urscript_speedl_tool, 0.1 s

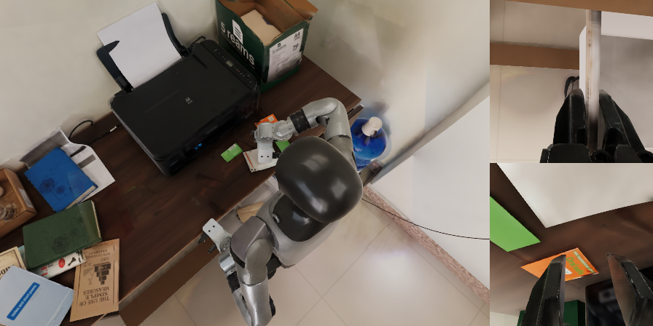R 66 856 494, 0 92 40, -100 1 -2, 33. L -79 961 162, -25 89 39, 72 -9 69, 6. Camera 896, 0 91 42, 100 0 0

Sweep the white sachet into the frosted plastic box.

speedl(in_tool([0.019, 0.007, 0.053, 0.00, 0.00, 0.00]), a=5) # right
rq_move(154) # right
speedl(in_tool([-0.007, 0.036, 0.002, -0.04, -0.01, -0.04]), a=5) # left
rq_move(255) # left
